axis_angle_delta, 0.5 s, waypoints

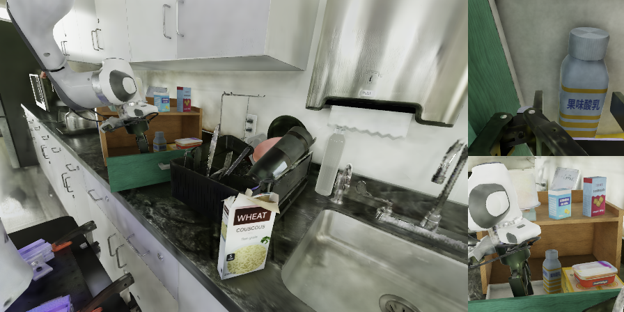R 422 180 76, 19 -11 -98, 41 91 -2, 68. Camera 91 -488 352, 75 58 -32, 63 -77 9

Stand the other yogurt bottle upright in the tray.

position: 0.1 0.7 -3.1; rotation: 0.83 -0.41 -0.37 1.5; gripper: 6.8
